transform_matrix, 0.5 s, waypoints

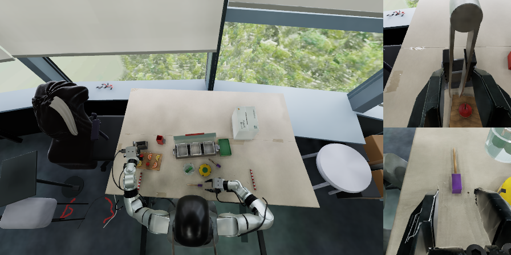R 174 -73 39, 0 88 -47, 100 -1 -2, 37. L 359 339 125, 88 12 -46, 8 -99 -10, 25. Camera 62 0 1050, 43 2 -90, 3 -100 -1
right matrix: 0.020 1.000 0.000 0.174 0.470 -0.009 0.883 -0.073 0.882 -0.018 -0.470 0.039; gripper: 0.037
left matrix: 0.465 0.083 0.881 0.359 -0.054 -0.991 0.122 0.339 0.884 -0.105 -0.456 0.125; gripper: 0.025

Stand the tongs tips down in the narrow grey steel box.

right matrix: 0.020 1.000 0.000 0.174 0.470 -0.009 0.882 -0.073 0.882 -0.018 -0.470 0.039; gripper: 0.036
left matrix: 0.434 0.126 0.892 0.363 0.060 -0.992 0.111 0.336 0.899 0.006 -0.438 0.135; gripper: 0.021
